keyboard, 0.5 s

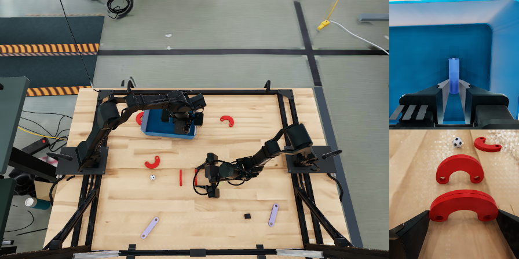R 22 1019 218, -87 50 0, 0 0 100, 71. L -47 1008 482, 2 99 15, 99 0 -13, 13. Camera 1036, 1 92 40, 100 -1 0

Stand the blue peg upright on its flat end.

R> x41 L> r19 x13
